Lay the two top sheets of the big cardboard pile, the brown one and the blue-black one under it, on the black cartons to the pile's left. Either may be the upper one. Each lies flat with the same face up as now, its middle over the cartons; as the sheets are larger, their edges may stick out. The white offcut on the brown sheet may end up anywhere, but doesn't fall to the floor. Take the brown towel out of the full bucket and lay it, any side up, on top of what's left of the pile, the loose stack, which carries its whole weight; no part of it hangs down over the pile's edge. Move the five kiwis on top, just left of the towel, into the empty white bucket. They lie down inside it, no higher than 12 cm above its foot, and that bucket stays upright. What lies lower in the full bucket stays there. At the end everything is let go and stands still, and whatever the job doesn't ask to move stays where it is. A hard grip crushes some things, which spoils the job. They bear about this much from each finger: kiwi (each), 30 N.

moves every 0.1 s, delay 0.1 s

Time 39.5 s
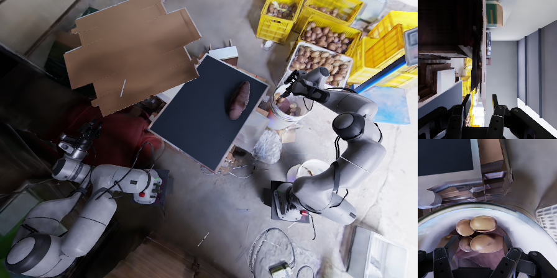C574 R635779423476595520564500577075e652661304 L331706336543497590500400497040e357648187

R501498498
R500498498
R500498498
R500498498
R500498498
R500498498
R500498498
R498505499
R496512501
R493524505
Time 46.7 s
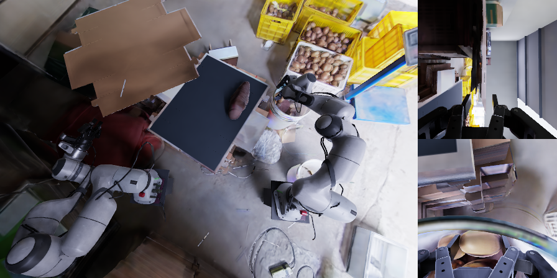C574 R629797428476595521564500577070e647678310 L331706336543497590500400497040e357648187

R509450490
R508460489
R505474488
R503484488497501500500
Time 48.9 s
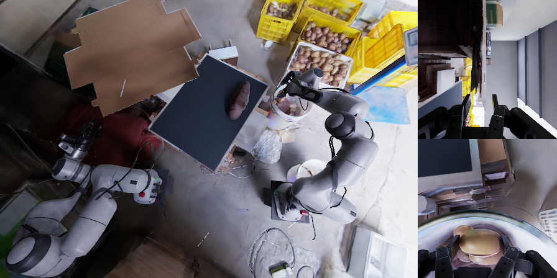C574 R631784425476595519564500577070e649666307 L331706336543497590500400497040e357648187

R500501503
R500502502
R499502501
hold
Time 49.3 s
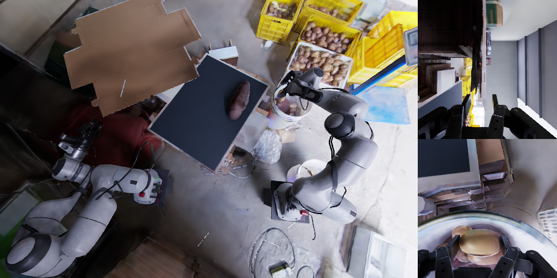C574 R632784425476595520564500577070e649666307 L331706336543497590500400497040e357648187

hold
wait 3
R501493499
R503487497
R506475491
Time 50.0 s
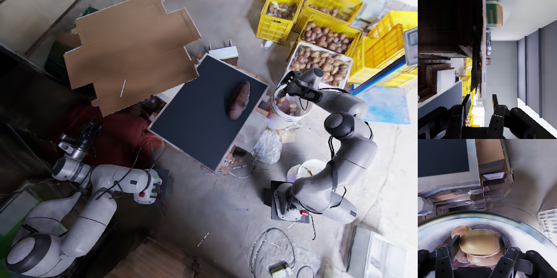C574 R632785426476595520564500577070e649666307 L331706336543497590500400497040e357648187

R509464484
R513452465497500500500
R516444446495499500500
R520445425493499499500
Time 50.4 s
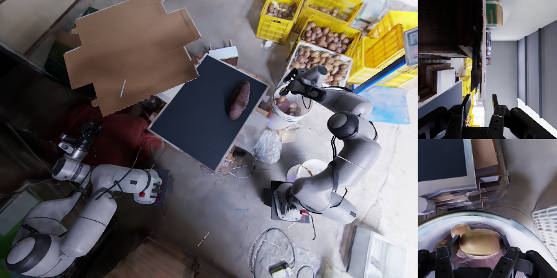C574 R635777426477595521565499576070e650661305 L331706336543497590500400497040e357648187

R522450410493498498500
R523463397492498498500
R523475390492497498500
R523483387492497497500
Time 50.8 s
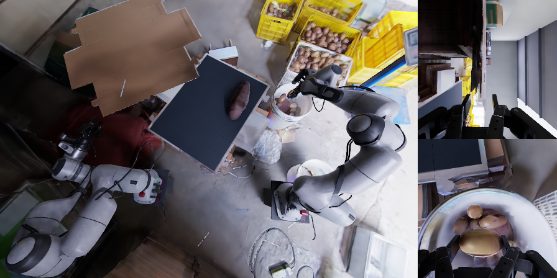C574 R644763406478596515565503576070e655642293 L331706336543497590500400497040e357648187

R523488388493497497500
R523488391494497497500
R523488393495497496500
R523489395495497496500
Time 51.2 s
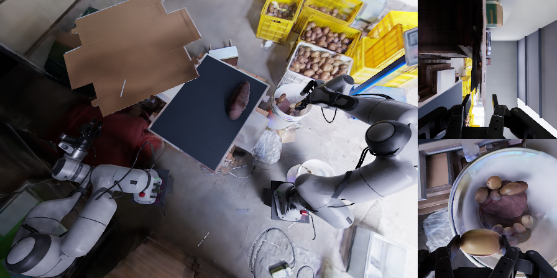C574 R653762379479597507565509576070e656628279 L331706336543497590500400497040e357648187

R523490395496497496500
R523493396496497496500
R523495396496498495500
R524498397496498495500
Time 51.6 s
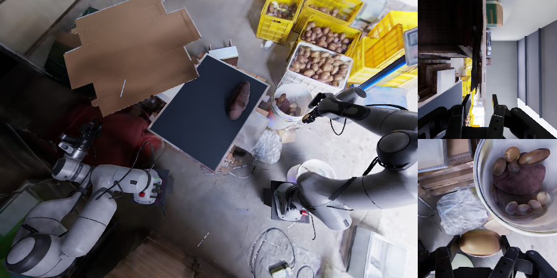C574 R660760357479598502564512576070e654619268 L331706336543497590500400497040e357648187

R523501398496498495500
R523504399497498495500
R523506399497498495500
R524509400497497495500
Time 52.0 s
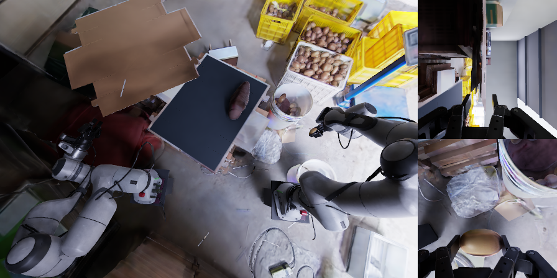C574 R669762329481598498564514576070e648611258 L331706336543497590500400497040e357648187

R525511400496497495500
R524512401496498495500
R524513402496498495500
R523513403496497495500
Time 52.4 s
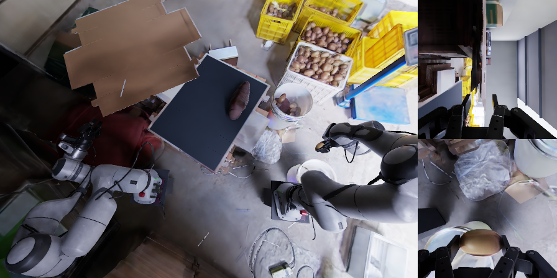C574 R678766304483598494564516575070e645609251 L331706336543497590500400497040e357648187

R523514403496497495500
R522514404497497496500
R520514406497497497500
R518517411497496497500
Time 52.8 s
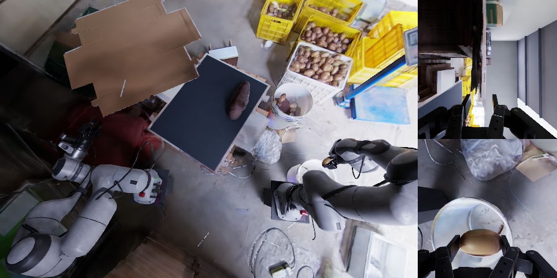C574 R688771278486599490565517574070e647608246 L331706336543497590500400497040e357648187

R515521417497496497500
R508533436498496498500
R501544453
R494545475
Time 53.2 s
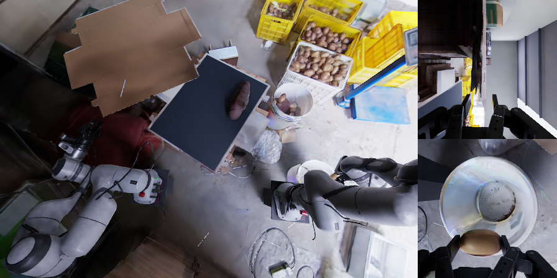C574 R696775257490598486564517575070e652610241 L331706336543497590500400497040e357648187

R491542492
R492529502
R493518506
R493508506
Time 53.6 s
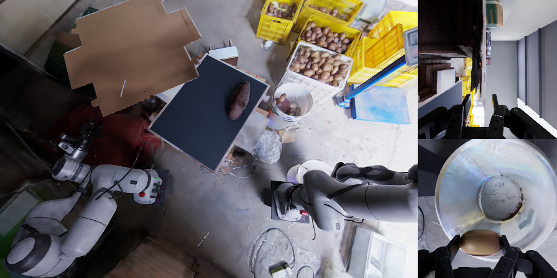C574 R696786252489598486563518575070e664616241 L331706336543497590500400497040e357648187

R493503504
R492500503
R491500502
R490500501
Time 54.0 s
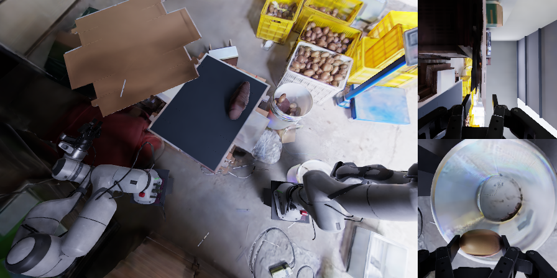C574 R696787253489598486563518576070e666618242 L331706336543497590500400497040e357648187

R490500501
R492500500
R496499500
R499498500
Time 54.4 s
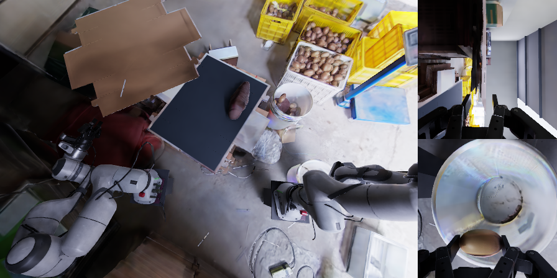C574 R694788253489598487563517576070e666618242 L331706336543497590500400497040e357648187

R501498500
R501498500
R501498499
R501498499
R501498499
R501498499
R501498499
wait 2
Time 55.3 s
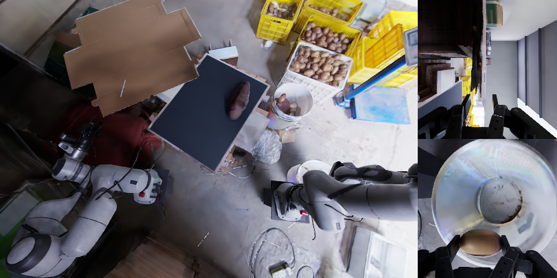C574 R694787253489599487563517576070e665617242 L331706336543497590500400497040e357648187

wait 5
R499509500502500499500
R499518502504500497500
R498540503505500496500
R497561505505500497500
R496579506
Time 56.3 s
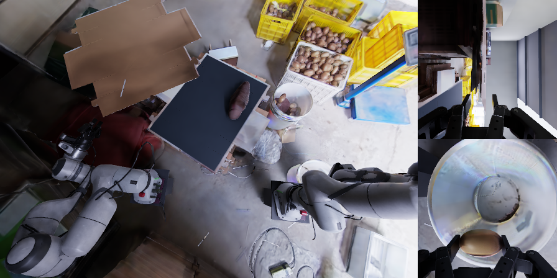C574 R694790253493599491564512576070e668621244 L331706336543497590500400497040e357648187

R499591505
R503598503
R506601501
R506602500
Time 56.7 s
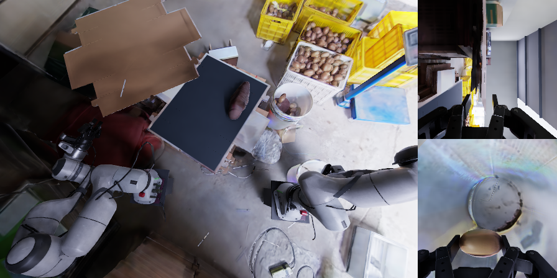C574 R692809254493599493564510576070e682639258 L331706336543497590500400497040e357648187

R506601500
R506592500
R505584500
R504572502
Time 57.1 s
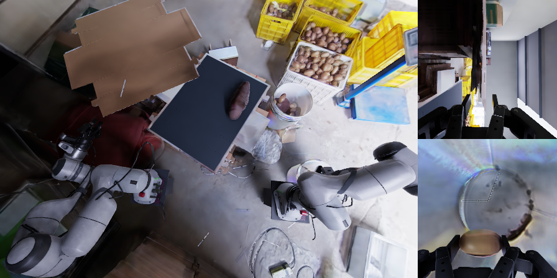C574 R693835253492599492563512576070e690665267 L331706336543497590500400497040e357648187

R503564504
R502553505
R500545505
R499534505
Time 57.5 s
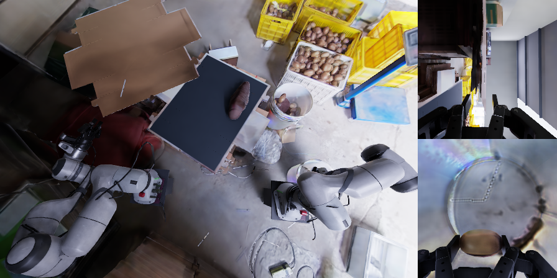C574 R694848253492599491563512577070e692679268 L331706336543497590500400497040e357648187

R498525504
R498518503
R498514503
R497513503
